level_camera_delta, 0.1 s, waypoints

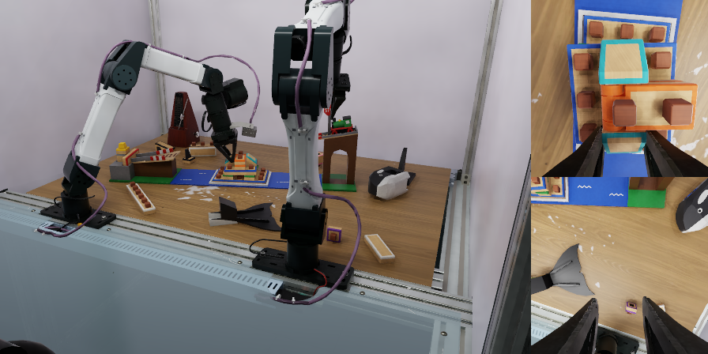R 135 240 1010, 0 95 30, 100 2 -6, 35. L -103 427 1252, 26 97 -1, -1 -1 -100, 31. Camera 503, 0 37 93, 100 0 0

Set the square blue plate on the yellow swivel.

R500500500500499500499 L499500497500487501487
